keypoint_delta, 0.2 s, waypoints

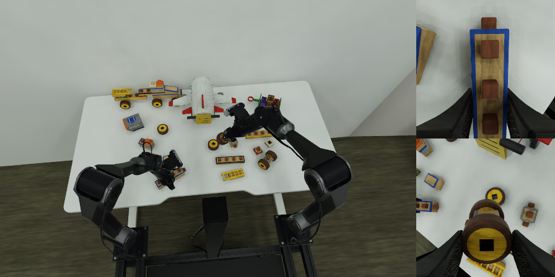R 81 821 488, -43 88 20, 77 25 59, 51. L -173 986 372, 15 99 9, 55 -1 -84, 31. Camera 1007, -1 87 50, 100 1 0

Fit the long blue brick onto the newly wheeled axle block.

R497499495528507529465487479 L502464498496497532528498480
